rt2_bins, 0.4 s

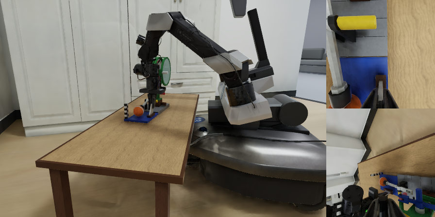R 427 -76 540, 8 75 -66, -10 -65 -75, 12. L 334 115 362, 0 0 -100, -100 10 0, 6. Camera 76 1048 600, 21 -95 -25, -98 -21 0

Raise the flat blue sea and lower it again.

0 129 135 124 128 128 128 255 128 128 128 128 128 128 255
